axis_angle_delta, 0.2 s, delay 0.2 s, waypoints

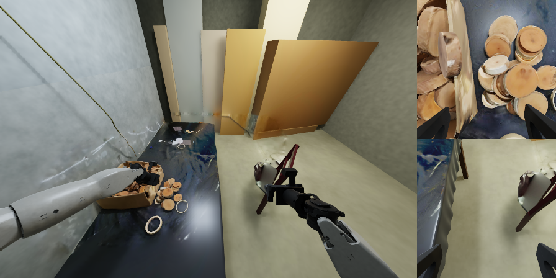R 450 -242 374, 79 0 -61, -1 -100 0, 89. L 609 424 186, 36 -5 -93, -18 -98 -2, 71. Base. Camera 152 61 854, 81 0 -58, 0 -100 0

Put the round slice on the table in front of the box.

right position: 0.0 0.0 0.0; rotation: 0.02 -0.97 0.22 0.7
left position: -0.3 5.2 0.9; rotation: -0.67 -0.74 -0.09 3.4; gripper: 6.4
base: 0.0 0.1 0.0
